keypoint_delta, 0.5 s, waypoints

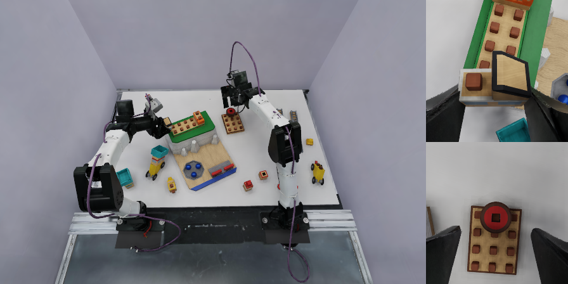R 111 813 723, -20 70 69, 96 0 28, 76. L -206 775 547, 71 45 54, 64 -10 -76, 63. Camera 950, 1 86 51, 100 -1 0

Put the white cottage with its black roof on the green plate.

R500500500504500501496500499 L509511524510471483549459479
